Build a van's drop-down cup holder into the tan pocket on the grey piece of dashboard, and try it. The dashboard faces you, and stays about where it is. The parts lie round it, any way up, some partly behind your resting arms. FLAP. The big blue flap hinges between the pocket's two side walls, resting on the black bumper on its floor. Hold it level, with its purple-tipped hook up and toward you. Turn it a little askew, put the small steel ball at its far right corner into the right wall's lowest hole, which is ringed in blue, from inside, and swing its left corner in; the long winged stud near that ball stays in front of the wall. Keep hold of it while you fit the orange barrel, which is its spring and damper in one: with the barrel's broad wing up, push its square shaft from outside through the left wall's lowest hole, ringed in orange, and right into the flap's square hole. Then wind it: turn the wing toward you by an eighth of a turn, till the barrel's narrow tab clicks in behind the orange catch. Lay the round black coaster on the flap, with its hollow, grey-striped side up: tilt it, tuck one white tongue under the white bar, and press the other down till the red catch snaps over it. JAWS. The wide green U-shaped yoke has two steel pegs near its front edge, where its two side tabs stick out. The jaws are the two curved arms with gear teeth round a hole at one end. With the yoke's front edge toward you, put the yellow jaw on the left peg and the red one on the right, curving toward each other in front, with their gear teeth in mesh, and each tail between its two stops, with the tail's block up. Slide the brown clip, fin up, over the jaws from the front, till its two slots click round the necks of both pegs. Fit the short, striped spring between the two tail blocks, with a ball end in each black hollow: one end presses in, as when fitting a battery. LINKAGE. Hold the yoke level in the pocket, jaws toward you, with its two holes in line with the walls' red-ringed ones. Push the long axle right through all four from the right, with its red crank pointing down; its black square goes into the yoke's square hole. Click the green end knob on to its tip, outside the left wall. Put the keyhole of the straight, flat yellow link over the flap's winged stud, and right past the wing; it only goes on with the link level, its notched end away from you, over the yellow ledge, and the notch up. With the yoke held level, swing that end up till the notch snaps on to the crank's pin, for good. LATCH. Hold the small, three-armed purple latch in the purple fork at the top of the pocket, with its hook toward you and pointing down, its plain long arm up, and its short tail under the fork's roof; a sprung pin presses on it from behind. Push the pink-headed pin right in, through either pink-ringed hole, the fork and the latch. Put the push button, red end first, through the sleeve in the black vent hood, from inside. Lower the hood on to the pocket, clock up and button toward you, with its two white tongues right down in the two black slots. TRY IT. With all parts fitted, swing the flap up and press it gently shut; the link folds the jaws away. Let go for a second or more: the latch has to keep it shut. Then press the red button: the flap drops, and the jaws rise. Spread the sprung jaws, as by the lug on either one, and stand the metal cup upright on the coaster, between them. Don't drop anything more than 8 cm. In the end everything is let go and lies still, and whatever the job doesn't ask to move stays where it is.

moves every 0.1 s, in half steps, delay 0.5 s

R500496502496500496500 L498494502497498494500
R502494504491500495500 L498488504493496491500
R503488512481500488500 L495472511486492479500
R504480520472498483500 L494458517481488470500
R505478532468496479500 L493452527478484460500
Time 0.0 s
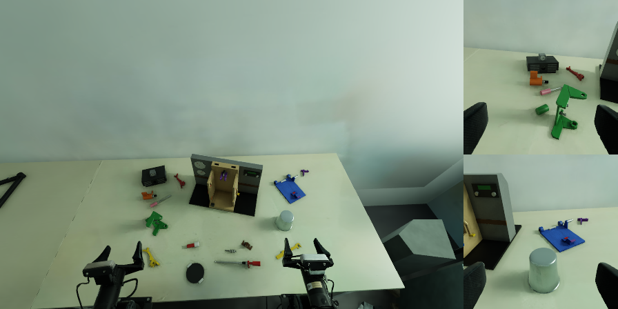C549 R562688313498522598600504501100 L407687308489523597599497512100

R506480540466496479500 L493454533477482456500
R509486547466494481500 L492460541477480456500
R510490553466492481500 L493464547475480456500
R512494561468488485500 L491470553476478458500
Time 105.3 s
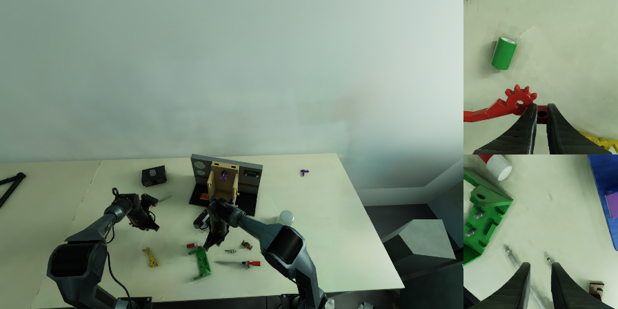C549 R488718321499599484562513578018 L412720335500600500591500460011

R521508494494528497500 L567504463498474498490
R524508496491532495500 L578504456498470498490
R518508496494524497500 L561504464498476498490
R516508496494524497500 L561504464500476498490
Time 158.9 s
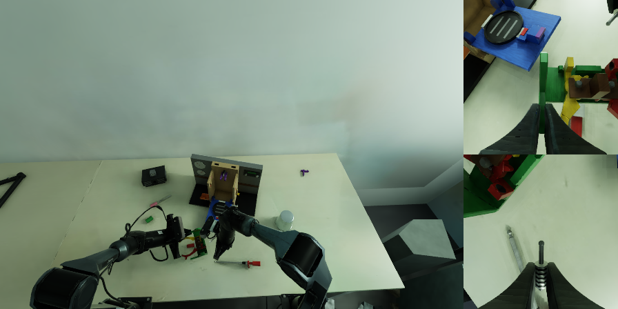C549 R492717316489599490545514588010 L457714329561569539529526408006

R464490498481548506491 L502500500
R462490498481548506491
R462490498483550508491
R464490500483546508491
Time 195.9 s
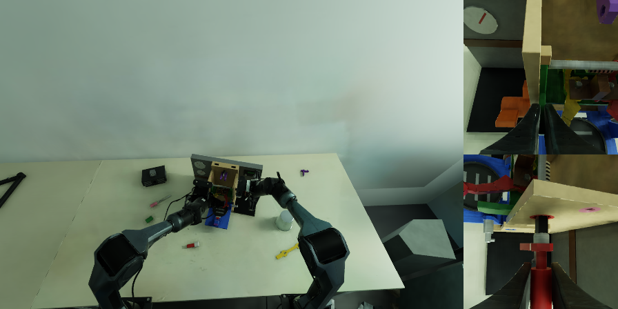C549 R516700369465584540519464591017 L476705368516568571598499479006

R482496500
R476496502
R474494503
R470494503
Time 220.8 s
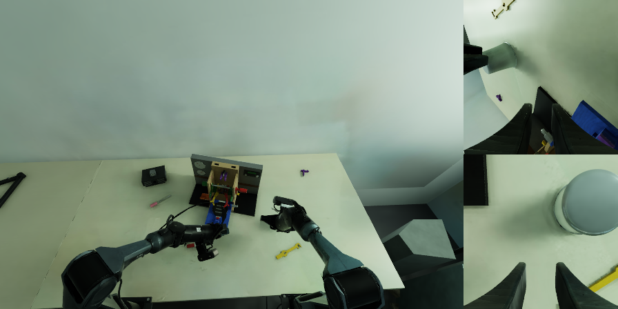C549 R548712334495597522596511476026 L495705326572564527433574502019

R542522455480550504500
R538522458482548502500
R532520460482544502500
R525518465484538502500
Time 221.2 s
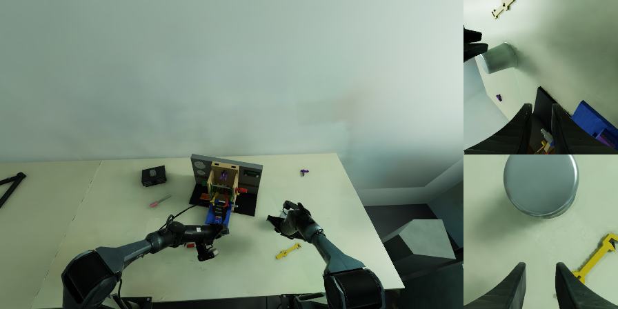C549 R554715330497599516586511449026 L495705326572564527433574502019

R523516467484530502500
R519514470486524499500
R519512470486522499500
R517512470488520499500
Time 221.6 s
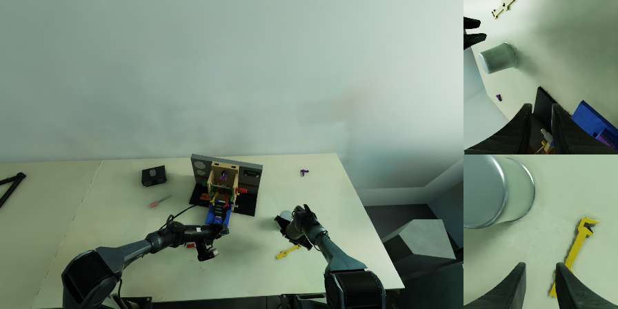C549 R560718325499599510569508428026 L495705326572564527433574502019

R519512472488520499500
R515512474488516499500
R514510476488514499500
R512508479490508499500
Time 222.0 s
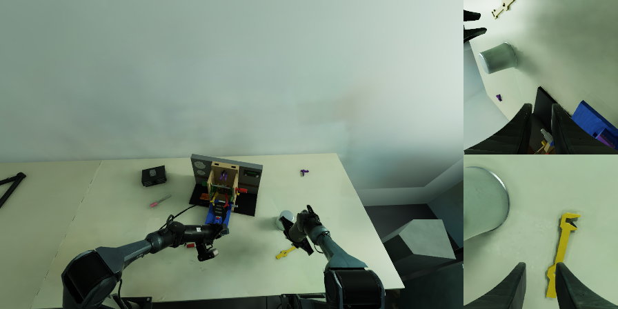C549 R563720323499600506555506417026 L495705326572564527433574502019

R510506479492504499500
R508506481492502499500
R506504483492502501500
R506502483492502501500
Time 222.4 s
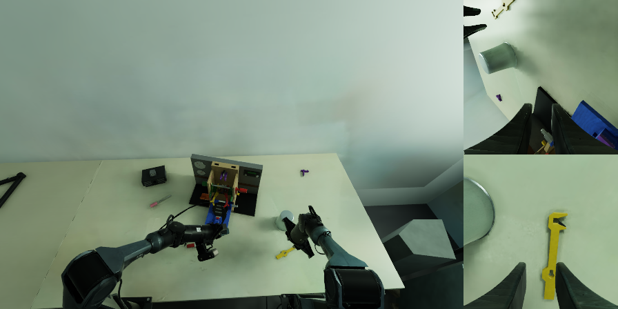C549 R565721321499600504547504412026 L495705326572564527433574502019

R506504483492502499500
R503502486494500501500
R501502492
R501502494
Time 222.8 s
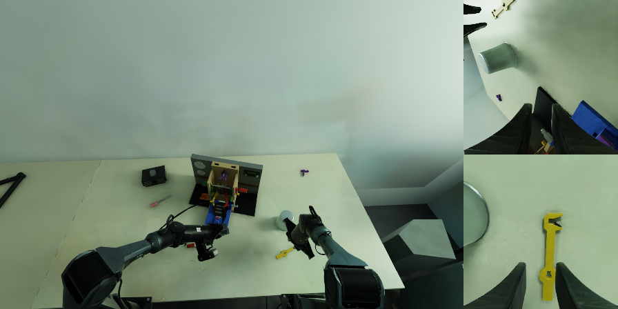C549 R565722320500600503546503411026 L495705326572564527433574502019

hold
hold
hold
hold
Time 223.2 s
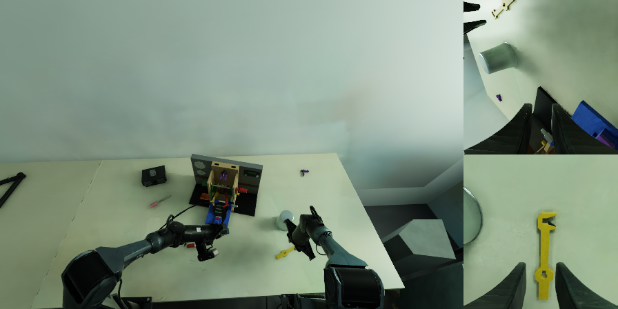C549 R566722319500600501545501411026 L495705326572564527433574502019

R500514502
R502528502
R504548504
R505560510504502498500
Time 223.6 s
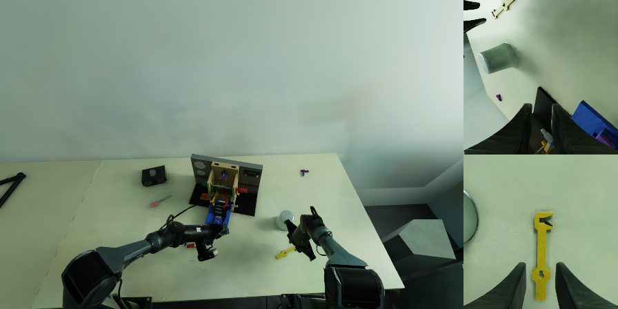C549 R566722318500600500545500411026 L495705326572564527433574502019

R503554512506502497500
R501542512506502499500
R501526510
R501514510
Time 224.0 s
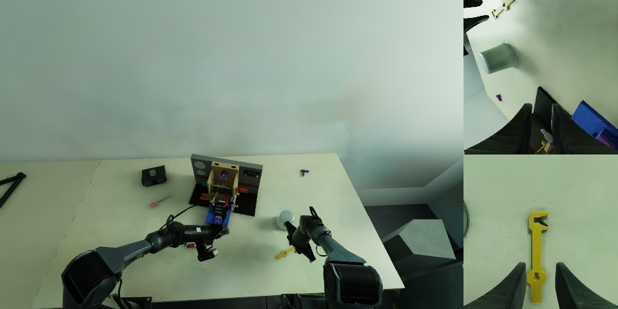C549 R566726317499600497546498411026 L495705326572564527433574502019

R501508508
R501508508
R501508508
R501508508
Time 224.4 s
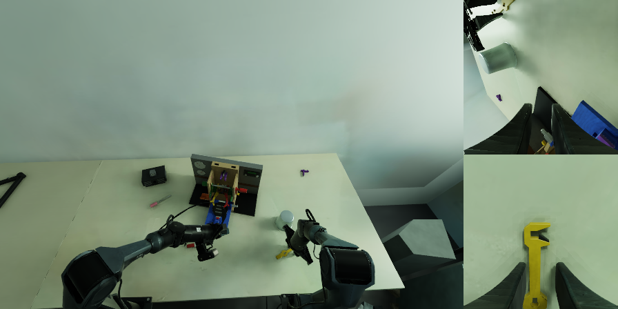C549 R566733317500600497545498411026 L495705326572564527433574502019

R501508508504500500474
R501508508504500500474
R500506502502500500489
R500506498500500500492
R500506498500500500492
R500506498500500500492
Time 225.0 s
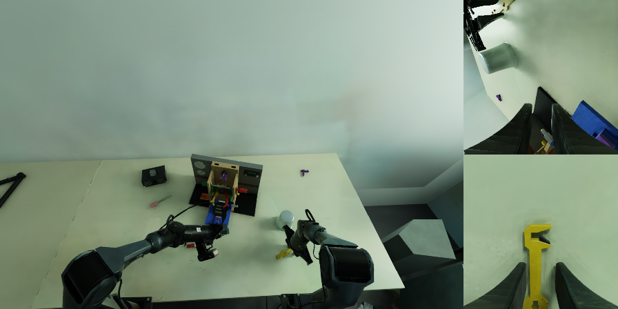C549 R566734318500600498545499411019 L495705326572564527433574502019

R500506498
R500506498
R500488498
R500468498
R500454498
R500444504
R501456510
R501472512
R501482512
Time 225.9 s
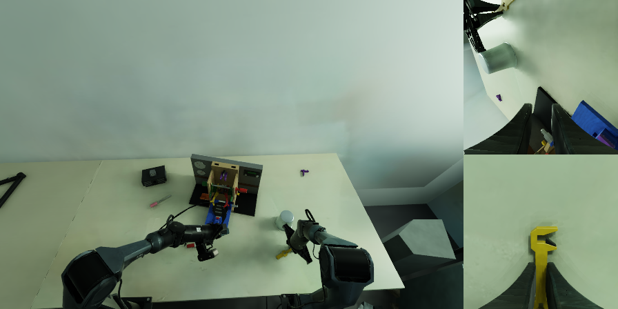C549 R566733318500600499545499411009 L495705326572564527433574502019

R501484514
R502484516506500499492
R500484516506500499492
R499488512
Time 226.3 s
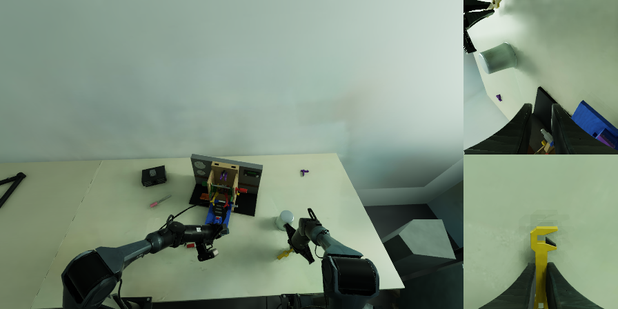C549 R566728317500600497545498411009 L495705326572564527433574502019

R501494506
hold
hold
hold
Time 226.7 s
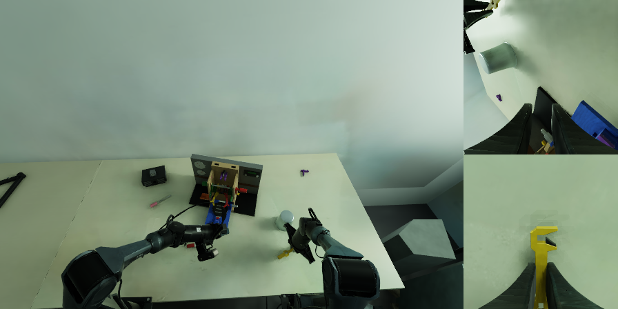C549 R567727318500600499545499411009 L495705326572564527433574502019

R492498501498506502492
R482498500496510504492
R462496498491522511492
R445496496488532517492
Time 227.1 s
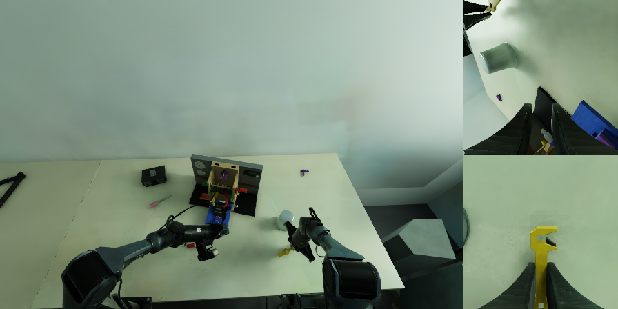C549 R567726318500600500545500411009 L495705326572564527433574502019

R435496493484540522492
R429498489480542524492
R427500490478544524492
R427500490478544524492
R427498490480544524492
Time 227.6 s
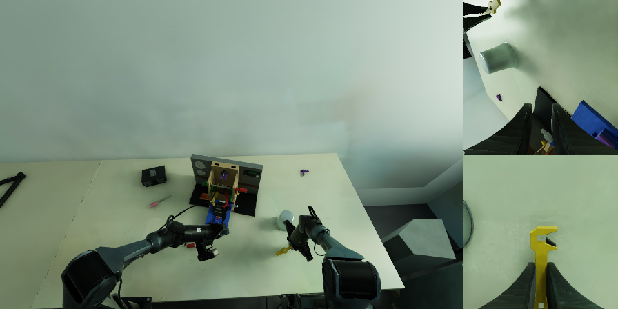C549 R563725319495600498536500407009 L495705326572564527433574502019

R427498490480544524492
R427498491478544524492
R427498491478544524492
R427498491478544524492
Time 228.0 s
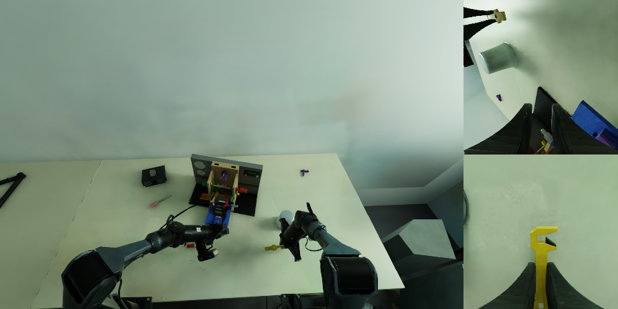C549 R552724318481598492514494401009 L495705326572564527433574502019

R427498490478544524492
R428500487478544524492
R428502483476544525492
R430502485476544525492
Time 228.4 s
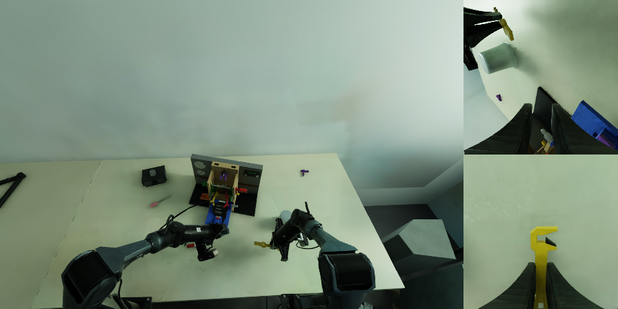C549 R542722318468594490494487401009 L495705326572564527433574502019

R430502487476546523492
R435504491478544520492
R445506490480538518492
R455508491483532514492
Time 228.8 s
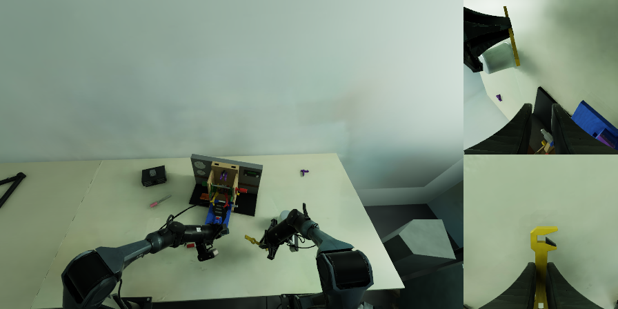C549 R530720318453588492473477407009 L495705326572564527433574502019

R473510491487522509492
R479510490489518507492
R481510490488516505492
R481512490488514505492
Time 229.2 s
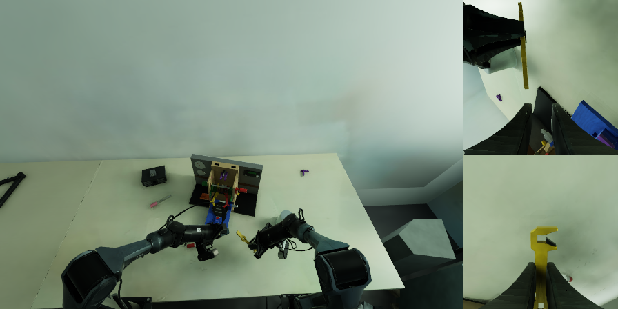C549 R518719317439579497455462419009 L495705326572564527433574502019

R483512490488514505492
R483512490488514503492
R485512490488514503492
R489512489490512503492
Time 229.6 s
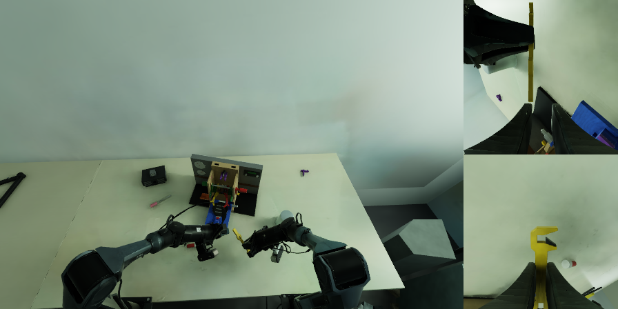C549 R513718317434575501450456425009 L495705326572564527433574502019

R491514489490510501492
R495514488492506501492
R499514488494504499492
R503516488494504499492
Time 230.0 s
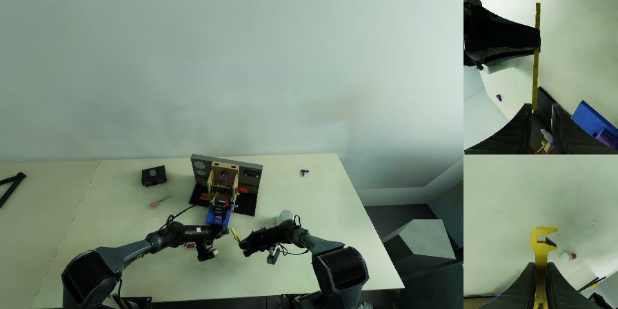C549 R510718317432573503447453430009 L495705326572564527433574502019

R503516490494502497492
R503514490494502497492
R503514490494502499492
R503512490
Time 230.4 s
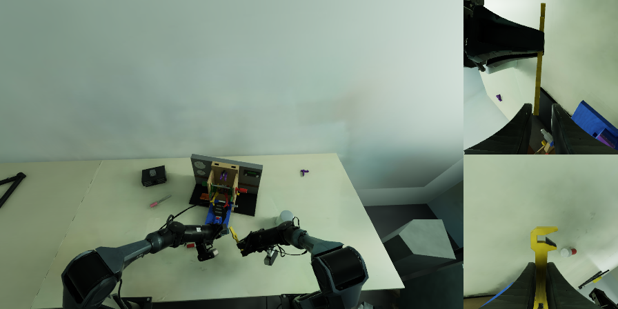C549 R508717317430572504445451432009 L495705326572564527433574502019

R501508494
R500504498
hold
hold
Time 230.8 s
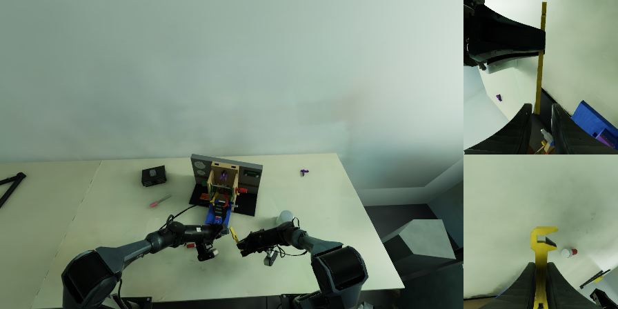C549 R509718316431572504445450433009 L495705326572564527433574502019

hold
hold
L513512507498502500500
L525522511498504502500
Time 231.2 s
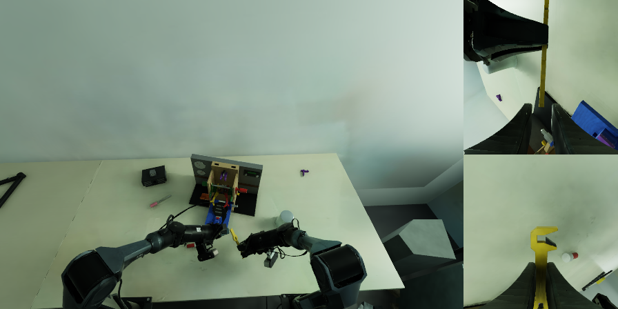C549 R509719316431572503444449435009 L495705326572564527433574502019

L525518511
L527514511
L527512511500504500500
L527512511
L525510511
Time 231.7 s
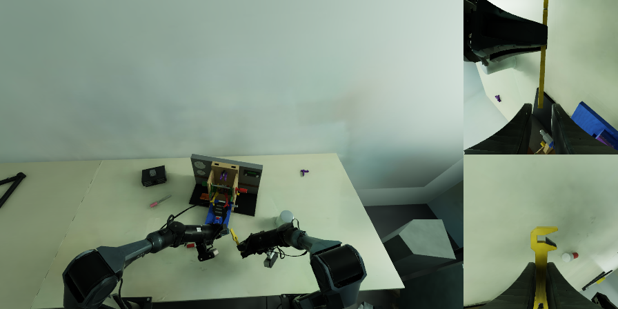C549 R509719315431572503444449435009 L495707327571565526432573502019

L519506506
L519506506
L519506506
L519508508
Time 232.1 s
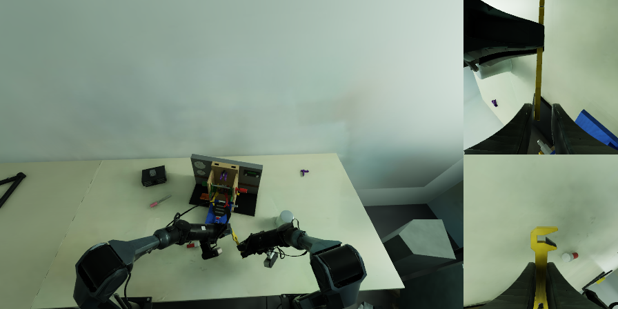C549 R509719315431572503444449435009 L499710328571566525432573502019

L519506508
L515504509
L511502507
L509500505
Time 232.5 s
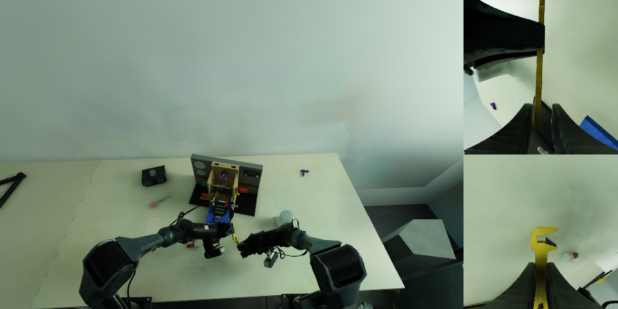C549 R509719315431572503444449435009 L501712329571566524431573502019

L507498505
L507498505
L507498505
L505498506502500500481
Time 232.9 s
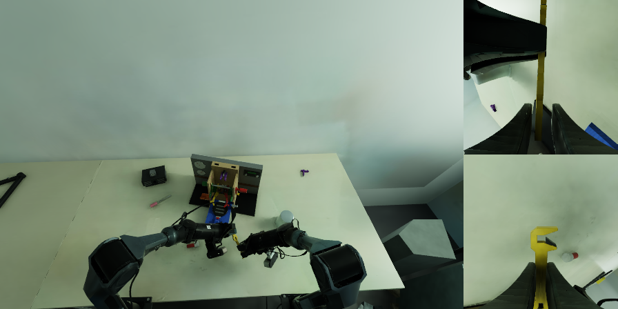C549 R509719315431572503444449435009 L502713329571566523432573502019

L502500504502500500481
L500500502500500500495
hold
hold
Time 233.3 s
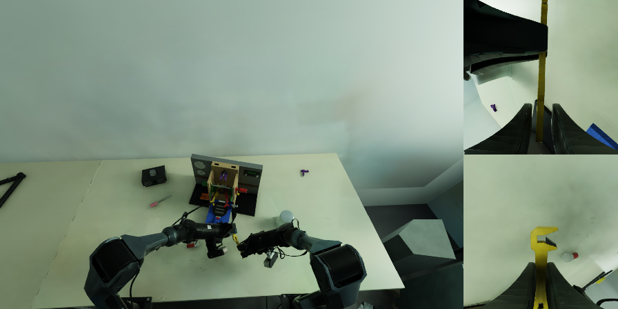C549 R509719315431572503444449435009 L503713330571566524432573503019

hold
hold
hold
hold
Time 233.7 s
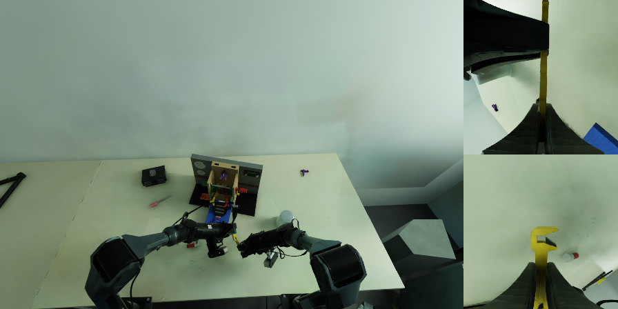C549 R509720316431572503444449435009 L503713330571566524432573504004

hold
R500498500500500500516
R500500500500500500516
R500500500500498500511
hold
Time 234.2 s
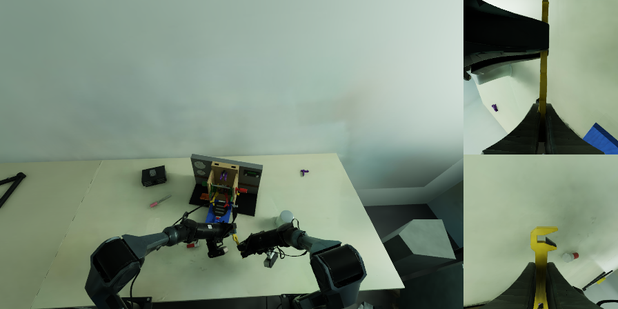C549 R509719316431572503444449435009 L503713330571566524432573504004

hold
hold
R504496500
R508492501
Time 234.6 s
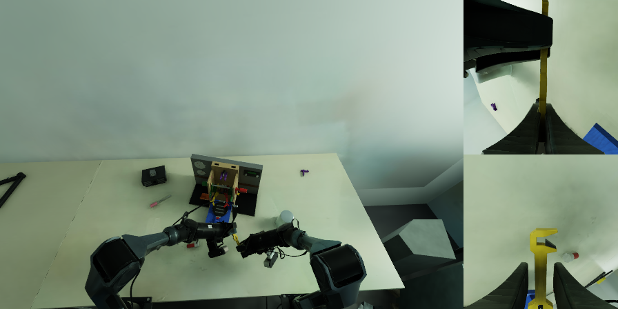C549 R509719316431572503444449435023 L504713330571566524432573502004

R526472501
R543452504
R547440511510498497500
R546440519518496496500
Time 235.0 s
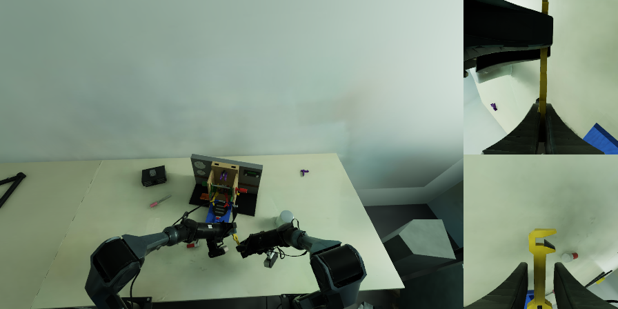C549 R509719315431572503444449435023 L504713330571566524432573502004

R536448533530490495500
R527456543537484492500
R519460550545480491500
R516462553549480491500
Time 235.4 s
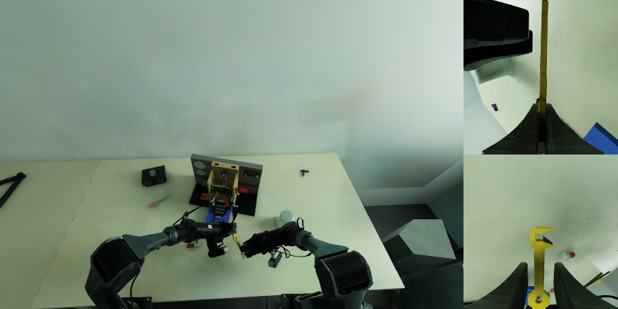C549 R514714314431573502445449433023 L504713330571566524432573503004

R516462555549480491500 L500500504496492498496
R518460558551480489500 L503500512492484497496
R520460560553480488476 L504500522485472495496
R520460560553480488476 L505500530479462496496
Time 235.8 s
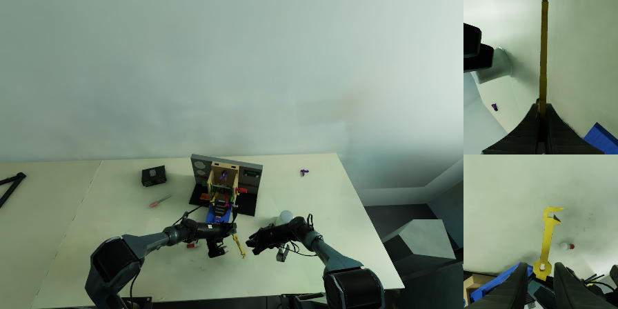C549 R518708319433574508450463422023 L504713330571566524432573503004

R520460560553482488490 L505496534477456494496
R521458562553482490500 L504494536477452492496
R521456562553482490500 L502496534477452490496
R519454564555482490500 L501496532477452490496
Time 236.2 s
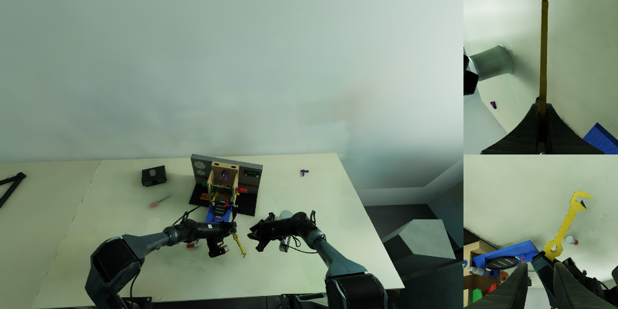C549 R520703326434574517461485409010 L504713331571566526433574496004

R519454562553482490500 L501496530477452488496
R519454562551484491500 L501496530477452488496
R517464550540490494500 L501496528477454488496
R514474539528494495500 L501496526477452488496
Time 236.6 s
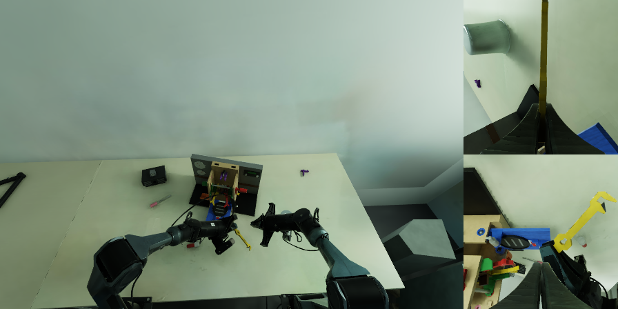C549 R522699333435571526474511404000 L505713336566567534439574472004

R511484527516500496500 L498496524478452486496
R508488519510502499500 L498496522478454486496
R508490517508504499500 L496496521478452486496
R508492517506504499500 L498496518478452484496
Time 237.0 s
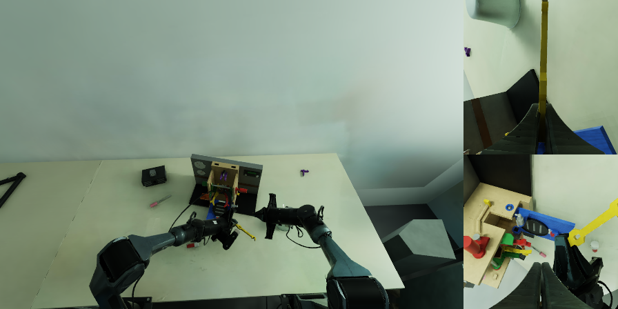C549 R524694340434567535485533407000 L505713340561568541452573451004

R508492515506506499500 L497498514478452484496
R508492515506506499500 L495498515478452484496
R507492513506504499500 L495498513480452484496
R505494510 L495498511480452484496
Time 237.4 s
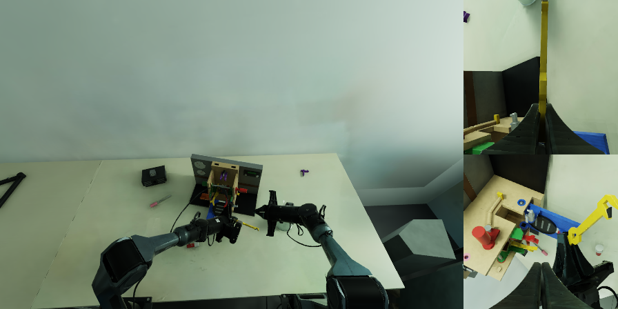C549 R524692342434565537489540409000 L505713343554569548474568431004

R503496506 L495498509480452484496
L495496509480454484496
L494498505480454484496
L494498503480452484496
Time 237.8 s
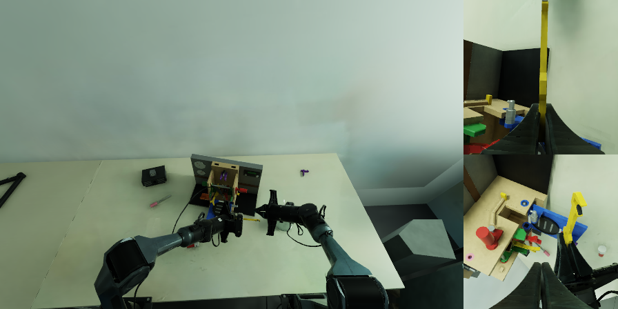C549 R525692343434565539487541410000 L504713345547571552499560420004

L494500501480452484496
L492500499482452484496
L492500497482452484496
L493500495482452484496
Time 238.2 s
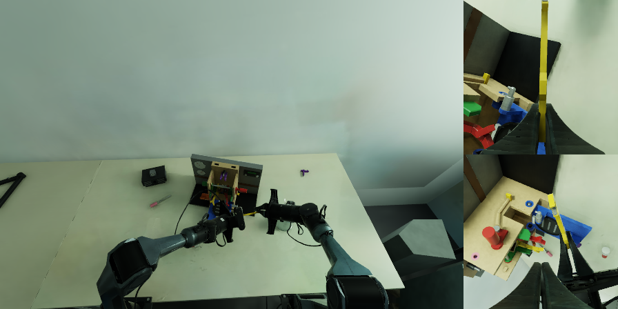C549 R525691344435564540487543410000 L504713346540573555522551417004

L493500493482452484496
L493500491482452484496
L495500492482452484496
L498502496484452484496
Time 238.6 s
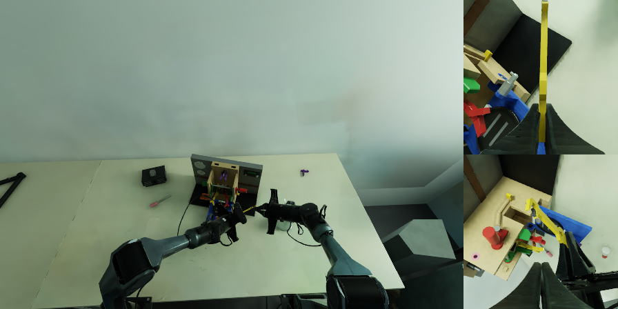C549 R525691344435564540487543411000 L502713346531576557550538422004

L505504508484452486496
L512504517484452486496
L521508528482452486496
L526510534482456486496
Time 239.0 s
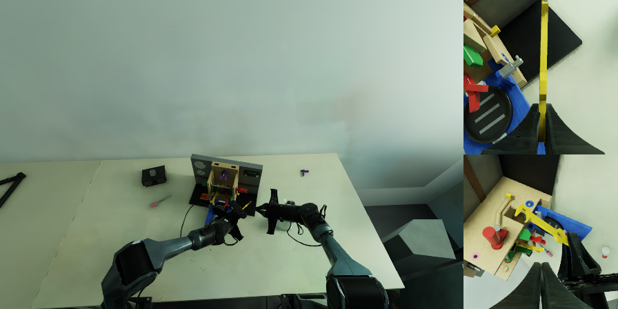C549 R525691344435564540487543411000 L502714344525579556569526433004

L519508526487468491496
L512510523487474493496
L508510523489476493496
L510508523489478493496
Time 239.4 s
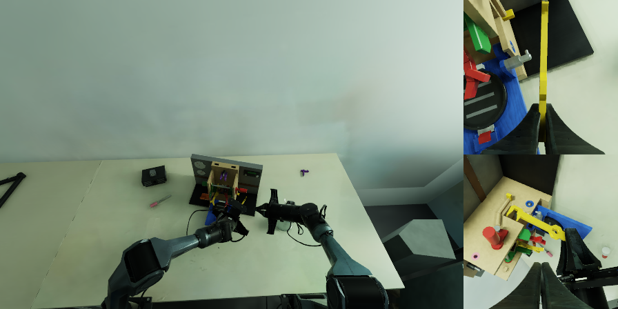C549 R525691344435564540487543411000 L503715346517582555586514451004

L508506521491480495496
L504502516494486497496
L497502514494486497496
L494504517494486497496
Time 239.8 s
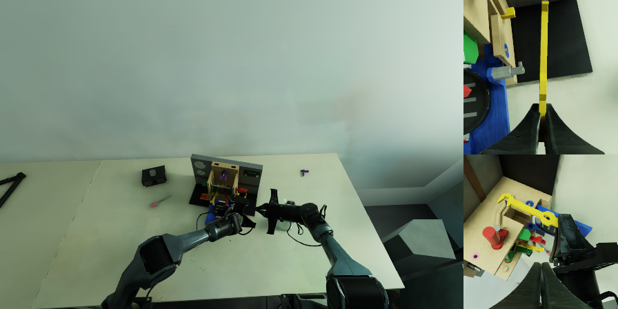C549 R525691344435564540487543411000 L508718350514585550594505466004

L491502515496488498496
L485498512498492500496
L481496508
L483494508
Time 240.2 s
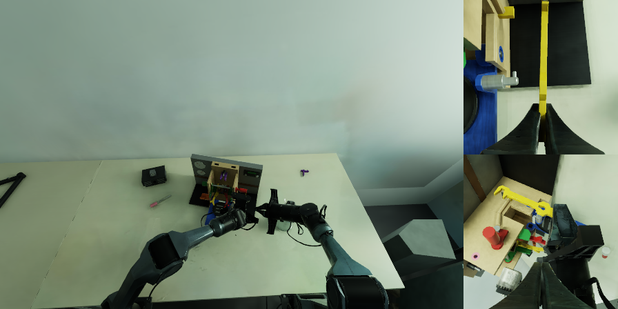C549 R525691344435564540487543411000 L511720352512587547596501474004

L486494505
L492490505
L494488505
L494488505
